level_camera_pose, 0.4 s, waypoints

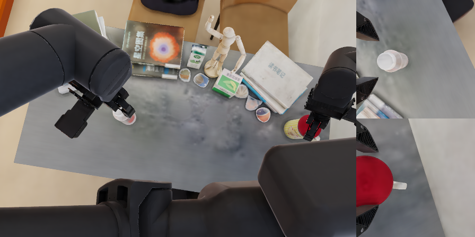R 524 769 65, 40 89 -20, -47 1 -88, 87. L -143 643 116, -4 100 -5, -81 0 58, 65. Camera 883, 5 99 12, 100 -5 0
R631692266540589480453501412087 L464661279496600495419500558065

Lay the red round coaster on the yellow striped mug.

R632695265540589479453500412080 L464661279496600495419500558066
